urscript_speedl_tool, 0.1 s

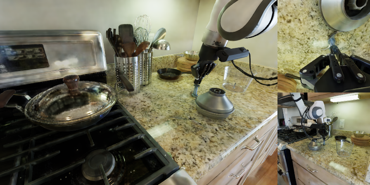R 265 240 567, -9 98 17, -88 0 -48, 12. Camera 317, 0 46 89, 100 1 0

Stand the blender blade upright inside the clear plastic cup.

speedl(in_tool([-0.013, -0.026, -0.095, 0.00, 0.00, 0.00]), a=5)
rq_move(254)
